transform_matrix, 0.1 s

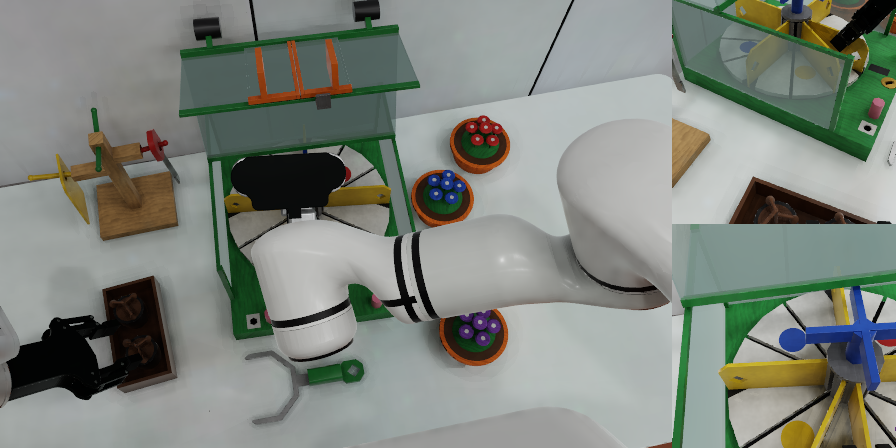R 408 7 76, 50 -6 -87, -13 -99 0, 14. L 327 238 82, 30 -60 -74, -89 -45 0, 42. Camera 103 35 782, 42 -8 -90, -19 -98 0
right matrix: 0.859 -0.127 0.496 0.408 -0.111 -0.992 -0.062 0.007 0.500 -0.001 -0.866 0.076; gripper: 0.014
left matrix: 0.336 -0.893 0.300 0.327 -0.664 -0.451 -0.597 0.238 0.668 0.001 -0.744 0.082; gripper: 0.042

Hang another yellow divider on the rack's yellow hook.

right matrix: 0.857 -0.127 0.499 0.408 -0.110 -0.992 -0.063 0.006 0.503 -0.001 -0.864 0.078; gripper: 0.015
left matrix: 0.336 -0.893 0.300 0.327 -0.665 -0.450 -0.596 0.238 0.667 0.001 -0.745 0.082; gripper: 0.041
